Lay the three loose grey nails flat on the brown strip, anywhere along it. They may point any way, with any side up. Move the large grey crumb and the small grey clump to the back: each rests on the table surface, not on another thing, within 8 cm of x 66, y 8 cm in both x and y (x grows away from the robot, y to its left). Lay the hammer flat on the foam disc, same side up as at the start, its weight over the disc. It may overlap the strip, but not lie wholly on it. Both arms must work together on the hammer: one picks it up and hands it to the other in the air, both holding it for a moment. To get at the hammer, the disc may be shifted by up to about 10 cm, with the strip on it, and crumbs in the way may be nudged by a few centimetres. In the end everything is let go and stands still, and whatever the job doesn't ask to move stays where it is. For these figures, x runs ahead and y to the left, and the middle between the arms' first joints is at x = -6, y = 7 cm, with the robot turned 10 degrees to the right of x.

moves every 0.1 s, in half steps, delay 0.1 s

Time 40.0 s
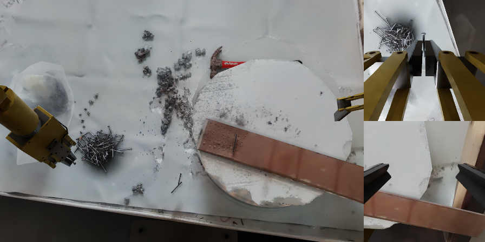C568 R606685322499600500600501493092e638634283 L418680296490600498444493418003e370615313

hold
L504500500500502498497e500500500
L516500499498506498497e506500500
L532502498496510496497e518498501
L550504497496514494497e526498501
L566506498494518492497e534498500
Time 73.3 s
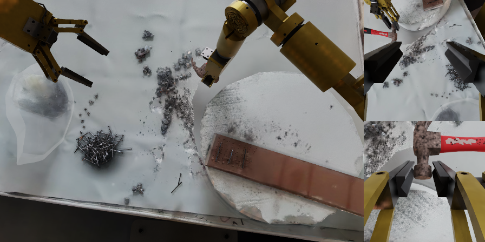C568 R513694362491597523555486582028e577608300 L449635335554584495457523413065e355599313

R494472462492452498490e516488505
R494468462492452500490e516488505
R494466460494450500490e516486505
R492464458496450502490e516486505
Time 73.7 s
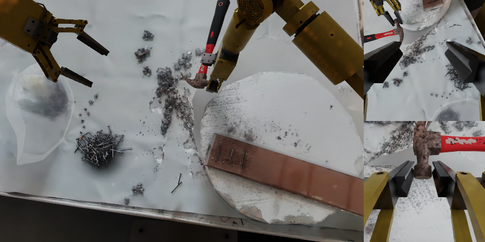C568 R512688354485598514523490597028e580606301 L449635335554584495457523413065e355599313

R494462458496448504490e518486505
R494460460496448504490e516486503
R496460460498450506490e514486503
R496460458498450508490e518488503
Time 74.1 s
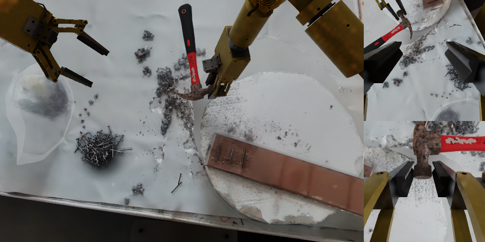C568 R511679343478598502478493597028e584603302 L449635335554584495457523413065e355599313

R498460462498452508490e514488503
R498458462500452508490e512488501
R498460462503454510490e514488501
R500462464503456510490e516488501
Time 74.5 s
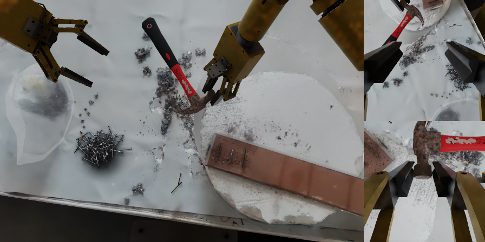C568 R510671334473596493444490582028e587601302 L449635335554584495457523413065e355599313

R504462468503458510490e512488501
R502464470503460510490e510490501
R502466472503464510490e508490502
R503468474502468508490e508490502
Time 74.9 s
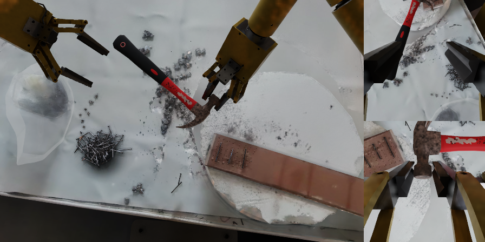C568 R511664328470595487424485564028e589599303 L449635335554584495457523413065e355599313

R503472476502470508490e508492500
R501476478502474508490e508494500
R501480482502478508490e508496500
R501484486502482506490e506496500
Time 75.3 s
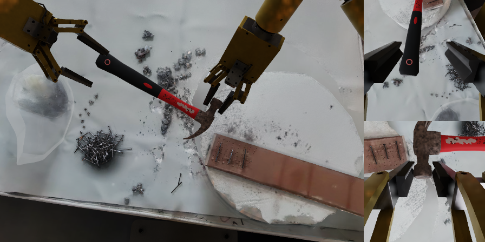C568 R512659323468593482413478544028e591598303 L449635335554584495457523413065e355599313

R501488490500488504490e504496500
R500492494500494504490e502498500
R498496498e502500500
hold
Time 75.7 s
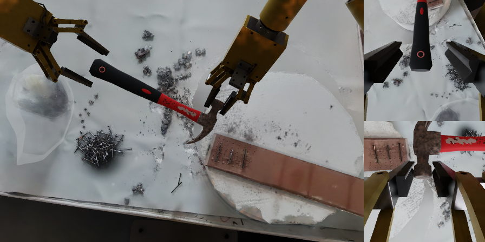C568 R512657322467593481411476539028e592598303 L449635335554584495457523413065e355599313

R498498498
R498498498
R498498498
hold
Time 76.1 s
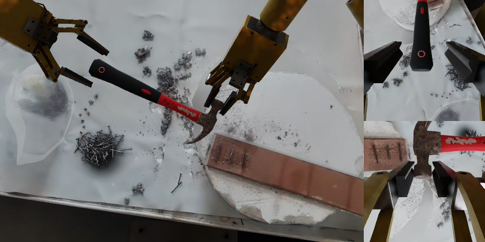C568 R512657322467592481411476539028e592598303 L449635335554584495457523413065e355600313

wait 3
L524532503502500500500e506520500
L570588498508502498500e520556501
L577600484508504498500e522566499
L537556480e512534497
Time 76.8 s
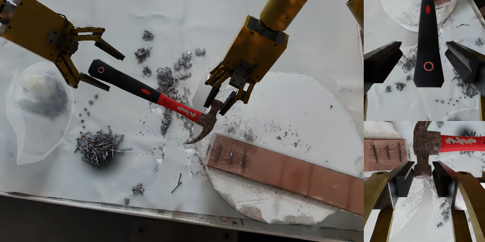C568 R512657321467592481411476538028e592598303 L458645336555583498457527414065e357604314

L506516492
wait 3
L498498502e500498500
L496492504e498492500
L494490506e498490500
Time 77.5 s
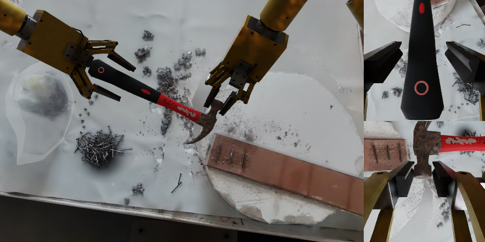C568 R512657321467592481411476538028e592598303 L461649334555583498456527415065e358608313

L496494504e498494500
hold
hold
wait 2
L500500500500500500460
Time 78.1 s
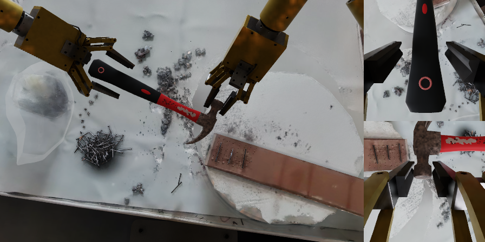C568 R512657321467592481411476538028e592598303 L460648335555583498456527414065e358607313

L500500500500500500460
L500500500500500500460
L500500500500500500466
L500500500500500500471
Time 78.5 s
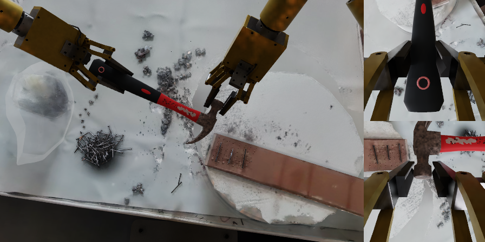C568 R512657321467592481411476539028e592598303 L460648335555583498456527414030e358607313

L500500500500500500471
L500500500500500500471
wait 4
R500500500500500500533
R500500500500500500533
R500500500500500498528
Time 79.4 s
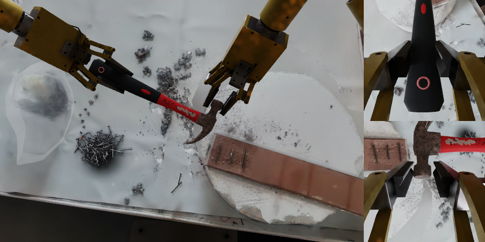C568 R512657321466592481411475537051e592597303 L460649335554584498455527415030e358607313

R500500500500500498509
hold
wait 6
R504494508e502496500
R515480523e498478500
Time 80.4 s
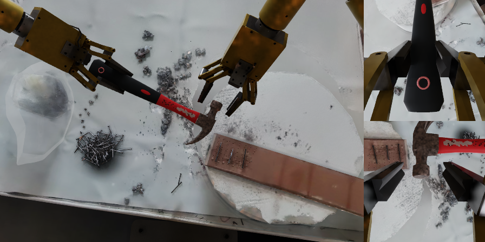C568 R512656322467592481411476538059e591595303 L460649335554584498455527415030e358607313

R524462539e494460498
R529452544e490450497
R524454535e492454494
R515468519e496468496
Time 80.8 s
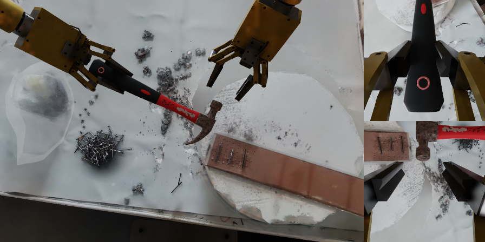C568 R518648330467592481410476537059e590589302 L460649335554584498455527415030e358607313

R506484508e500488498
R502496502
hold
hold
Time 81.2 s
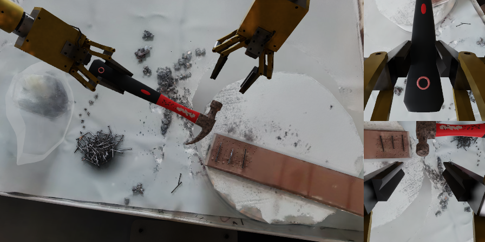C568 R519646331467592481411476538059e590586302 L460649335554584498455527415030e358607313

hold
R516500505500504500500e514502501
R563500515500512496500e548506501
R621504523501520490500e590508499
R674510524503530484500e626512491
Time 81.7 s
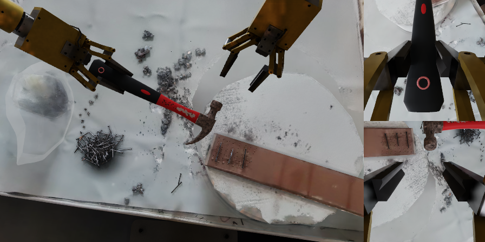C568 R531646333469594484413479545059e601587301 L460649335554584498455527415030e358607313

R711516510503536478500e649514476
R724522488501536476500e656516459
R718528466499534476500e647516446
R692528451497532478500e629514439
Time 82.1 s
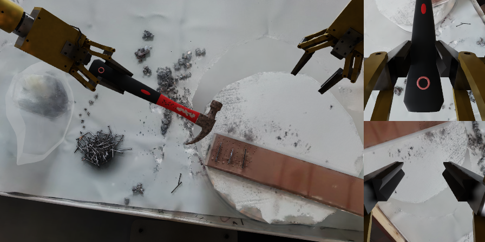C568 R570649331480598490423491563059e625589296 L460649335554584498455527415030e358607313

R649522448497526482500e599510442
R590514465499516488500e560506463
R537506486500506496500e523502485
R510500497
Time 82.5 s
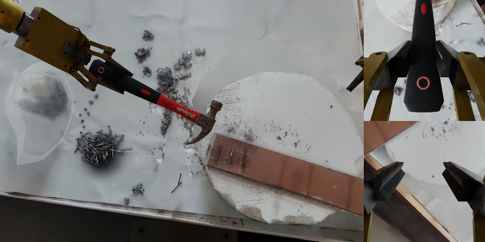C568 R596653323490599491434500575059e643591287 L460649335554584498455527415030e358607313

R502500500
hold
hold
L520508501496498498490e512504501
L572528506490490493490e544518504
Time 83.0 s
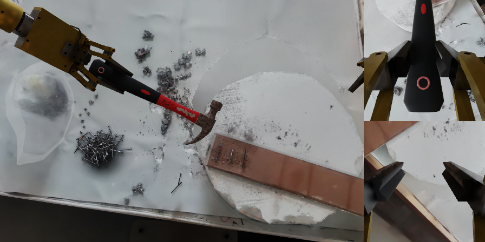C568 R597653323490599491433500575059e643591287 L461649335555583498457526414030e362609313

L635560507479482489490e582538503
L680594498471478488490e616554496
L705620485471474488490e637566480
L708636466473474489490e642572464
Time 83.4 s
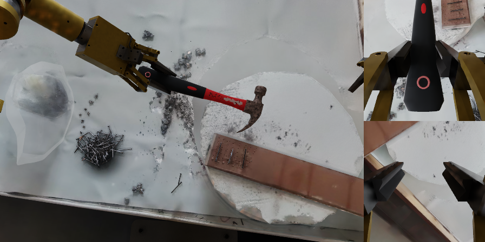C568 R597653323490599491433500575059e643591287 L497665339564576496477514404030e380617311

L691636449475478491490e635568448
L665620439481480491490e619560441
L623592439488486495490e589548445
L571556452492494498490e556526463
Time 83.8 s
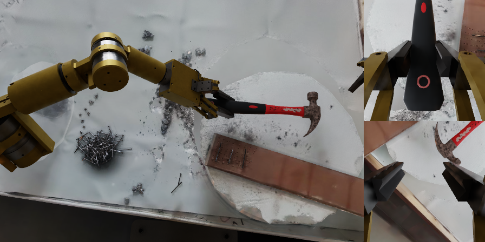C568 R597653323490599491433500575059e643591287 L528688331570572497493503400030e401628304

L531522474e521510485
L508504492
hold
hold
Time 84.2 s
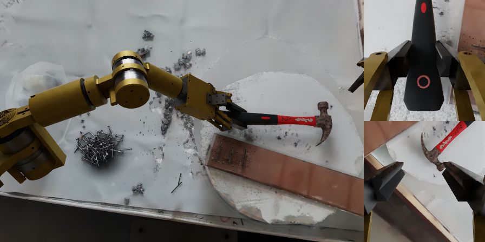C568 R597653323490599491433500575059e643591287 L535693327570571497495500400030e408631299

hold
L500510500e498508498
L500530500e500518492
L500536498e499518490
L500518496e498512496
L500504498
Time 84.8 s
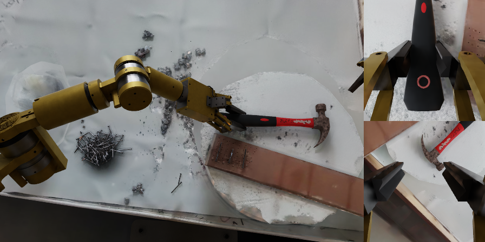C568 R597653323490599491433500575059e643591287 L535697327570571497495501400030e408633298

hold
hold
hold
L500502498500500500518
L500502498500500500518
